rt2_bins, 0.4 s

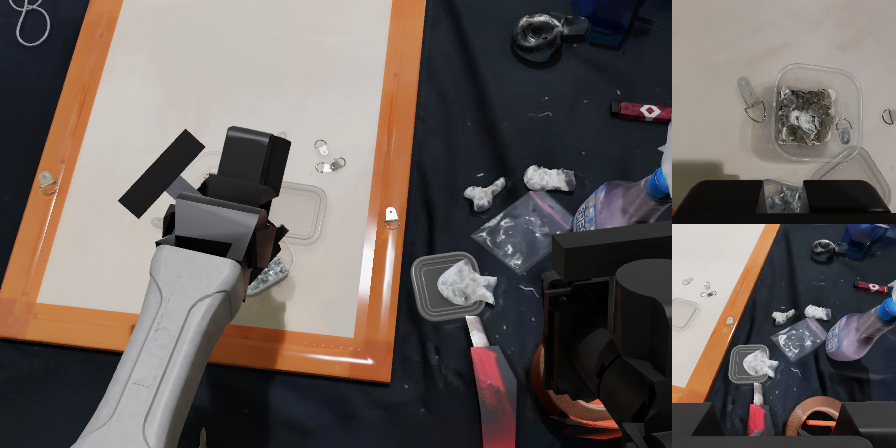R 410 -194 163, 71 6 -70, 9 -100 1, 28. L 551 94 34, 45 21 -87, 70 -69 20, 2. Camera 217 13 836, 42 -2 -91, -4 -100 0

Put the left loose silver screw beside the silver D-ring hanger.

0 128 128 128 128 128 128 158 128 124 163 124 116 117 255
